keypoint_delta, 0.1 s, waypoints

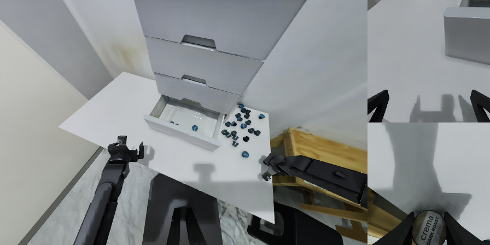R 526 639 109, 25 94 24, -68 -1 74, 35. L -252 513 178, -9 54 84, 99 15 1, 99. Base. Camera 655, 2 86 51, 100 -3 0

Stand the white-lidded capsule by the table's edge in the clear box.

R498499500496501499503502492 L500500500500500500500500500 B500500500
